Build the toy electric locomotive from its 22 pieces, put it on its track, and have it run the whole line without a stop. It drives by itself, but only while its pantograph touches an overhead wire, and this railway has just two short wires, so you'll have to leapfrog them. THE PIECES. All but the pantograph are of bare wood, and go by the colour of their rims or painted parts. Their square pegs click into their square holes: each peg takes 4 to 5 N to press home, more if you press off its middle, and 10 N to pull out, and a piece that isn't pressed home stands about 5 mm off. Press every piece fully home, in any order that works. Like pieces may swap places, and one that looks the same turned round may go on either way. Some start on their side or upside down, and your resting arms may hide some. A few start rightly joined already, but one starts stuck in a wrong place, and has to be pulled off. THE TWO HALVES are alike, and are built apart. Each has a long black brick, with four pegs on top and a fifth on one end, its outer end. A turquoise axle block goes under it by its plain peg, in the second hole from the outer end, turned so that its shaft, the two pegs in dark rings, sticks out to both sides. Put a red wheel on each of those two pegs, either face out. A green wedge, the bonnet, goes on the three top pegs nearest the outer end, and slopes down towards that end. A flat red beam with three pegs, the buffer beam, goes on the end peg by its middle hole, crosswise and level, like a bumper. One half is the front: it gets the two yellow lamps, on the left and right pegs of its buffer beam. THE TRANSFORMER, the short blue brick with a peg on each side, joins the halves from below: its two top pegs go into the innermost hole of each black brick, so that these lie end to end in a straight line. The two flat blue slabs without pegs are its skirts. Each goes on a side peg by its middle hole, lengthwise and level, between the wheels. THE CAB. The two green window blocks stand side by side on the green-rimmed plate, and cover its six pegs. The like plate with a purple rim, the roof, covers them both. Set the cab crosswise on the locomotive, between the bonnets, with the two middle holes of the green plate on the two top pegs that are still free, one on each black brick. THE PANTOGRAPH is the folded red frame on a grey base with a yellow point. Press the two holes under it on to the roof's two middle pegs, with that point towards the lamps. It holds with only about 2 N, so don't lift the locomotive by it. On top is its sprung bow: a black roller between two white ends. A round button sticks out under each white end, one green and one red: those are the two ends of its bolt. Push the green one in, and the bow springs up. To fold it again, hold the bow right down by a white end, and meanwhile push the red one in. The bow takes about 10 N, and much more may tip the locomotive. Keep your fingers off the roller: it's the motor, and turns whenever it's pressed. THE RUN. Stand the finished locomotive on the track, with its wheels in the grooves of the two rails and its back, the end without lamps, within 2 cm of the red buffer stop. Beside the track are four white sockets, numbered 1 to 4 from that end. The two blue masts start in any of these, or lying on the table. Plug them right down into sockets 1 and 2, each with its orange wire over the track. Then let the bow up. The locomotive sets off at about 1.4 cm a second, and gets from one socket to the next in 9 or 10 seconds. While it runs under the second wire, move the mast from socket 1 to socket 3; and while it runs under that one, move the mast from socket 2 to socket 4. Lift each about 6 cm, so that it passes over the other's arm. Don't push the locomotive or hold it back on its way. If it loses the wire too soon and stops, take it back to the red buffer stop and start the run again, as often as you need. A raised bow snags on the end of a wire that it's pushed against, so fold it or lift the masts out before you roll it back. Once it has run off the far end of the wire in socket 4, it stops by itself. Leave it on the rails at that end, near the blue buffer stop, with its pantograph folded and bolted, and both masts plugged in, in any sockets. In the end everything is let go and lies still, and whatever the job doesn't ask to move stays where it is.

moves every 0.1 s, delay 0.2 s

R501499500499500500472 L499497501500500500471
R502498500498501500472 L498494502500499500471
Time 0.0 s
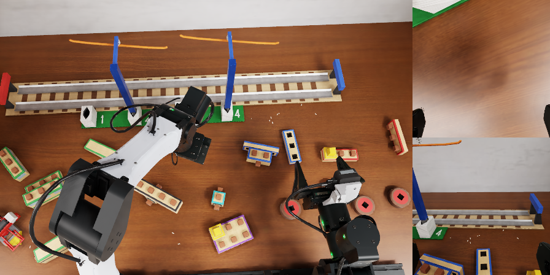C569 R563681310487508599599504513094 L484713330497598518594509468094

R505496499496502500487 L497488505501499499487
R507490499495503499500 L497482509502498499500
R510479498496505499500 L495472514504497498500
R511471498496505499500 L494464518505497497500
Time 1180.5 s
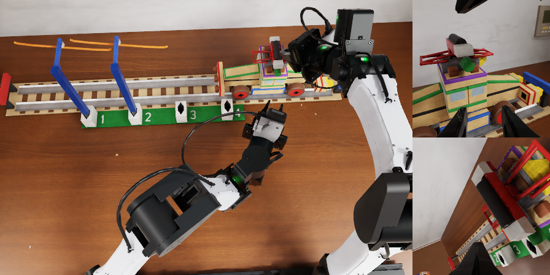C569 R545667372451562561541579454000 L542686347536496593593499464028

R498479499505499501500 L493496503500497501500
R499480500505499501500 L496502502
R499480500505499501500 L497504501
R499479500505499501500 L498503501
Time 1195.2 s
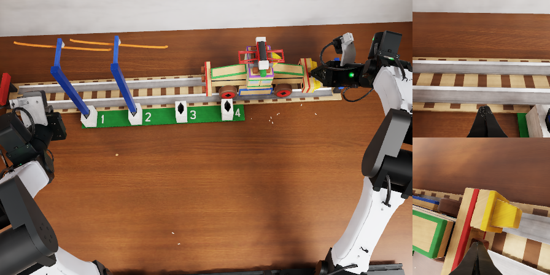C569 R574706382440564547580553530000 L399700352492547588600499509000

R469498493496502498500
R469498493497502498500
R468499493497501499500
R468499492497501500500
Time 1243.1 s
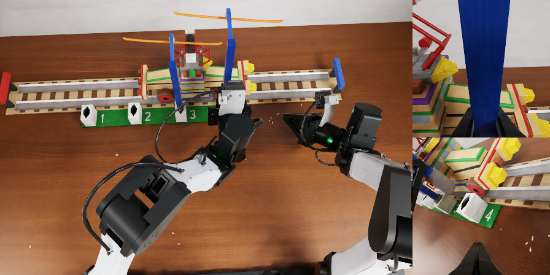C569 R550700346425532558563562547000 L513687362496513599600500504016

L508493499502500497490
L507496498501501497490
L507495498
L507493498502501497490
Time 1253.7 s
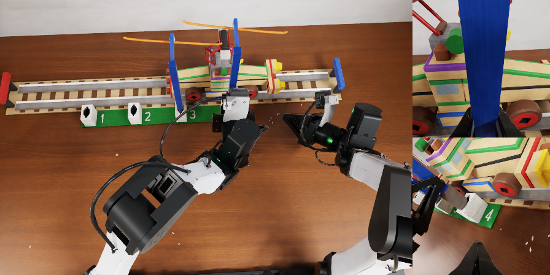C569 R550700346425532558563562547000 L517694359500520598600501500016

L492486505504497498490
L494487504503497498490
L494492504503497499490
L494495504502497499490
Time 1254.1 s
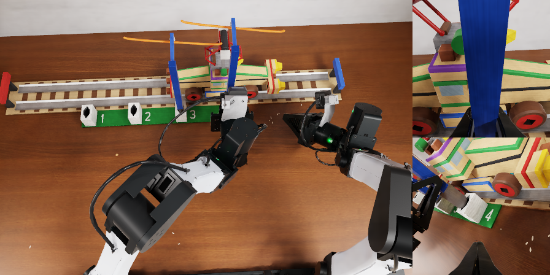C569 R550700346425532558563562547000 L516694360499520598600501501016

L493510500499498502490
L493524496496498505490
L493532493495498506490
L490545490493499508490
L488557487492500509490
L486561486491500510490
L487569485488501512490
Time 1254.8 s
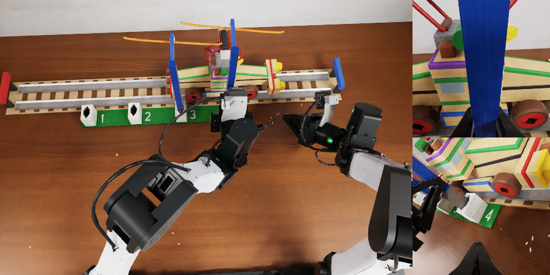C569 R550700346425532558563562547000 L515696360498520598600501502016

L487578485486502514490
L487576484485502515490
L488567485488501511490
L489559487491499506490
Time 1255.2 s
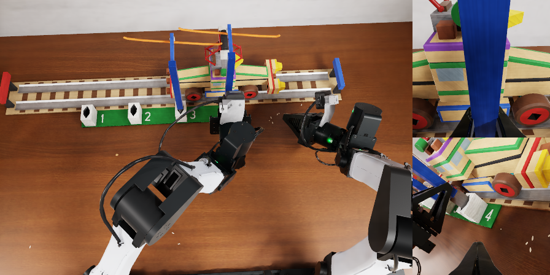C569 R550700346425532558563562547000 L515701361499520598600500501016

L488556487491500510490
L488556487491501515490
L490553487490502513524
L490550487490501510524
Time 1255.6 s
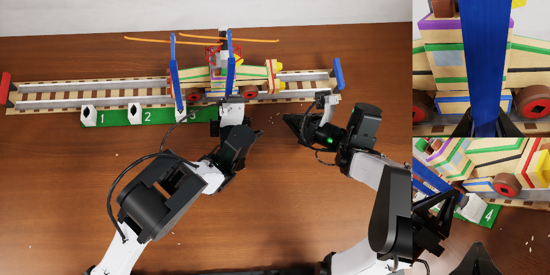C569 R550700346425532558563562547000 L515704360498519598600499502016

L490546489491501508519
L491533491494500506500
L492527482495500506500
L493524473495500506500
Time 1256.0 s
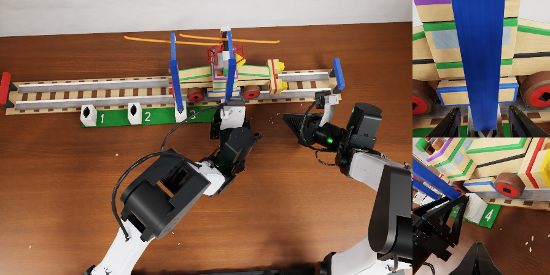C569 R550700346425532558563562547000 L515708360498521598600503501039

L493513460495499506500
L496496453498499503500
L496475459501498500500
L494469469502497500500
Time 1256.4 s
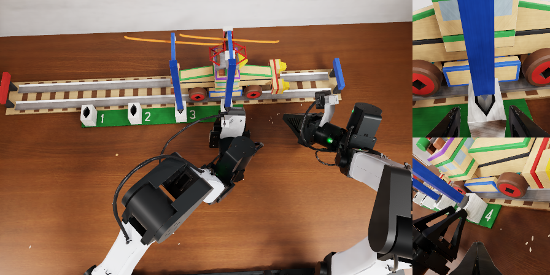C569 R550700346425532558563562547000 L515710353499524597600505499040

L490477479501496501500
L489486483500496502500
L488501487498496503500
L488510489497497504500
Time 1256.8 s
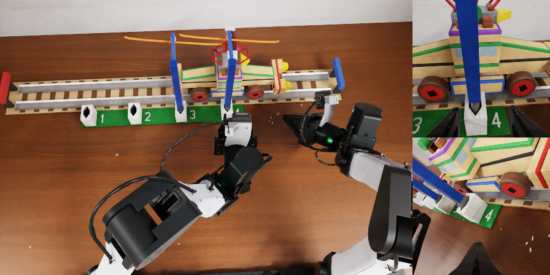C569 R550700346425532558563562547000 L518696345501519598600500499040

L489516492497498505500
L489517492497498505500
L490516492497498505500
L490516492497498506500
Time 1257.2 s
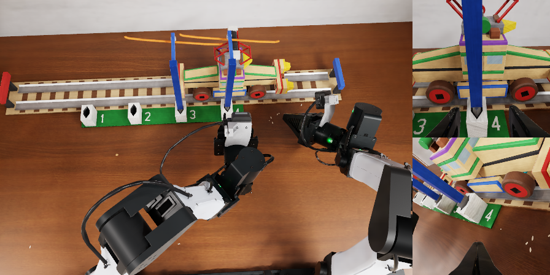C569 R550700346425532558563562547000 L518693344499518598600498501040

L490516492497499505500
L491516492497499505500
L491516492497499505500
L491516493497499505500
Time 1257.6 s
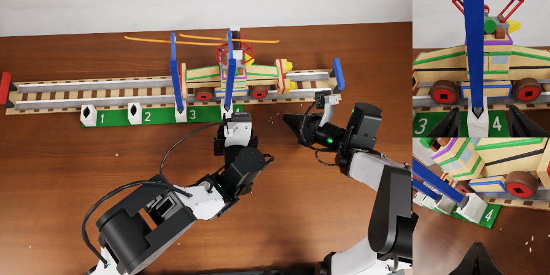C569 R550700346425532558563562547000 L517693344499518598600499501040

L491516493497499505500
L491516493497499505500
L491516493497499505500
L491516492497499505500
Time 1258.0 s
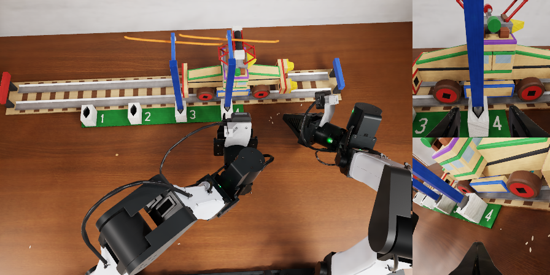C569 R550700346425532558563562547000 L517693344499518598600499501040

L493512494498499504500
L496507496499499503500
L497506497
L498506497
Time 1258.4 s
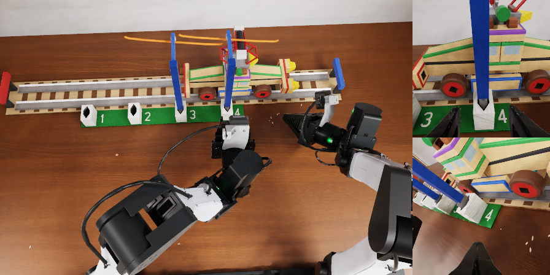C569 R550700346425532558563562547000 L516695343498519598600501502040

L498506497
L498506497
L497506498
L497506498
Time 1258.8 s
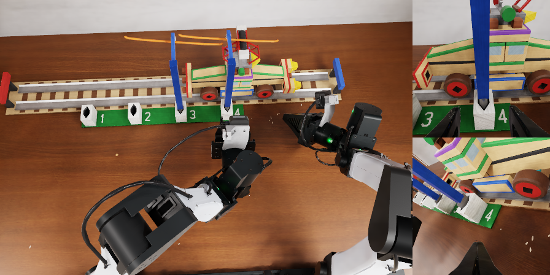C569 R550700346425532558563562547000 L516695342498519598600501502040

L498506498
L498506498
L498506498
L498506498
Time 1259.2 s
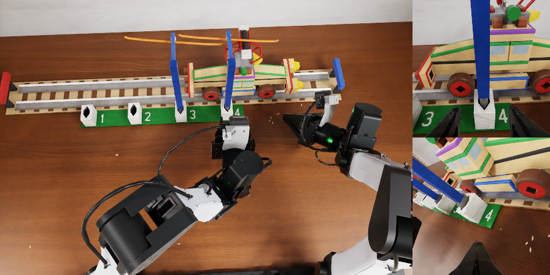C569 R550700346425532558563562547000 L516695342497519598600501502040

L498506498
L498506498
L499505499
L499504499
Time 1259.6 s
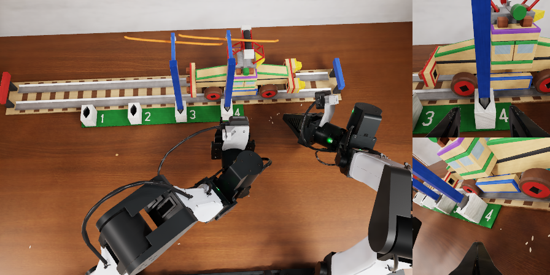C569 R550700346425532558563562547000 L515696342497519598600501503040

L499504499
L499504500
L500503500
L500503500
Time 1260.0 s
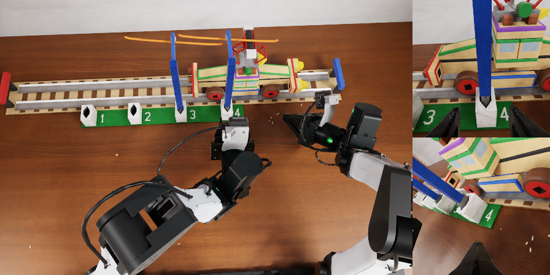C569 R550700346425532558563562547000 L515696342497520598600502503040

L500503500
L500503500
L500503500
L500503500
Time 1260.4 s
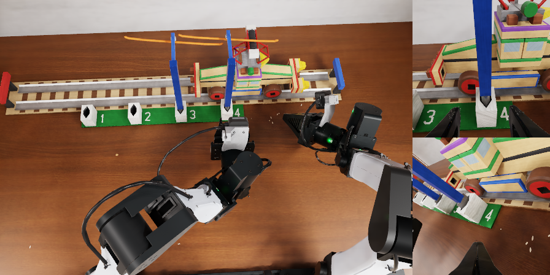C569 R550700346425532558563562547000 L515696342497520598600502503040

L500503500
L500503500
L500503500
L500503500
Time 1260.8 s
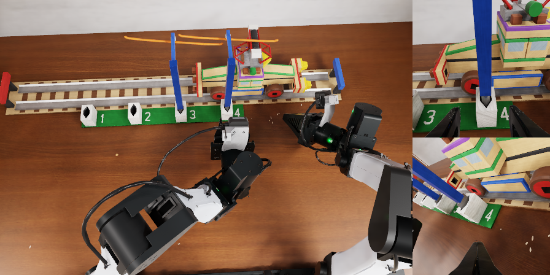C569 R550700346425532558563562547000 L515696342497520598600502503040

L500503500
L500503500
L500503500
L500502500
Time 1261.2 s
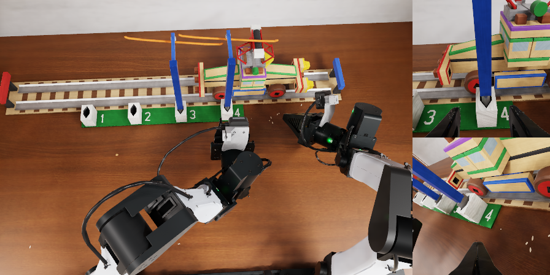C569 R550700346425532558563562547000 L515696342497520598600502503040

hold
hold
hold
hold
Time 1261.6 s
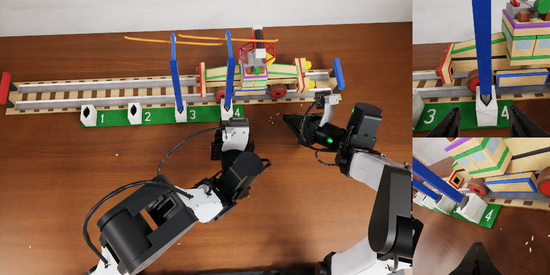C569 R550700346425532558563562547000 L515697342497520598600503503040

hold
hold
hold
hold
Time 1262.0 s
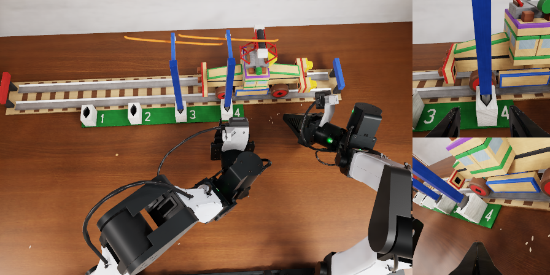C569 R550700346425532558563562547000 L515697342497520598600503503040

hold
hold
hold
hold
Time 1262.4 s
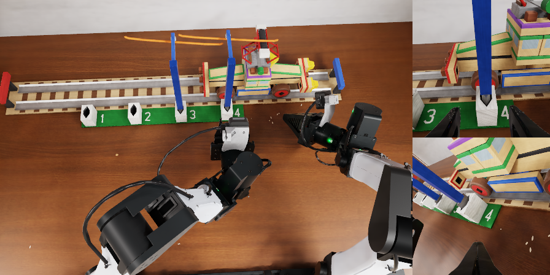C569 R550700346425532558563562547000 L515697342497520598600503503040

hold
hold
hold
hold
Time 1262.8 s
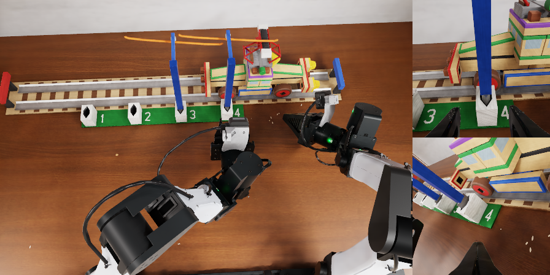C569 R550700346425532558563562547000 L515697342497520598600503503040

hold
hold
hold
hold
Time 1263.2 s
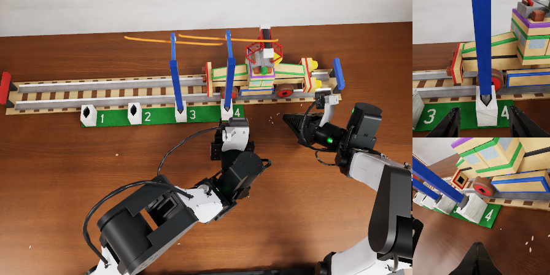C569 R550700346425532558563562547000 L515697342497520598600503503040

hold
hold
hold
hold
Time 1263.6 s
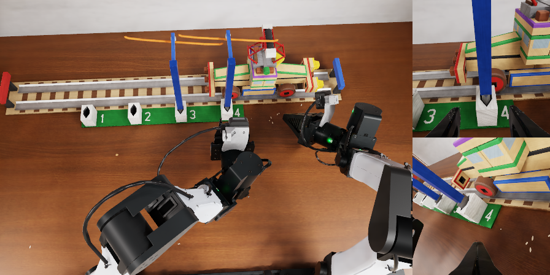C569 R550700346425532558563562547000 L515697342497520598600503503040

hold
hold
hold
hold
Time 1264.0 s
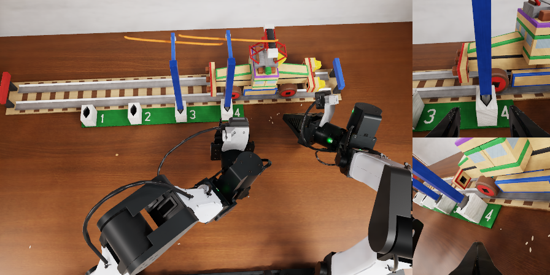C569 R550700346425532558563562547000 L515697342497520598600503503040

hold
hold
hold
hold
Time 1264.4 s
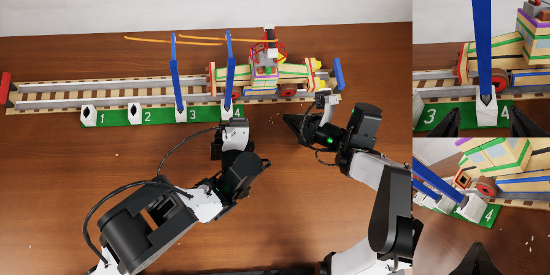C569 R550700346425532558563562547000 L515697342497520598600503503040

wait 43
L502505510
L504510519501500499500
L505512530502500498500
L501509538503500498500
L499503531502501498500
L499502527
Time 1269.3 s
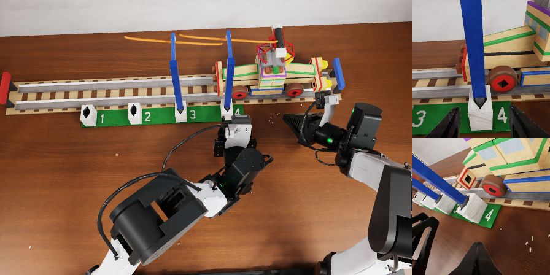C569 R550700346425532558563562547000 L517701347496519598600502503040

L501501525500502500500
L500502526
L499502519
L498501516
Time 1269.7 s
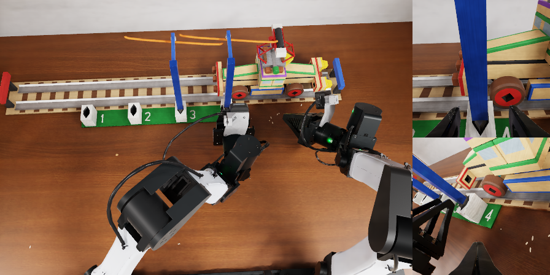C569 R550700346425532558563562547000 L517703355496518598600501504040

L499501516
L498500516
L498500513
L498500511
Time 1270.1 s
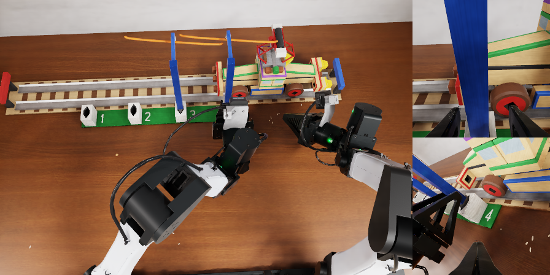C569 R550700346425532558563562547000 L516704359496519598600501504040

L498499508500501500460
L498498506500501500460
L501497504501503499485
L501495504501503499484
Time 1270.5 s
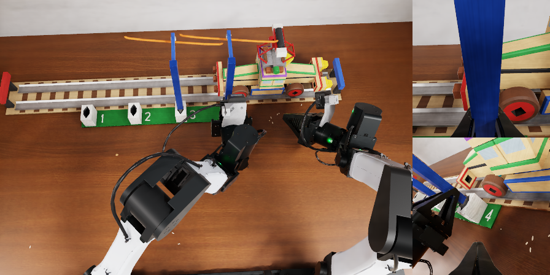C569 R550700346425532558563562547000 L515704361494519598600502506016

L501497503501503500484
L501498503
L500496503
L501494502
L500494502
L500494502
L500494502
L501494502
L500494502
L500495502
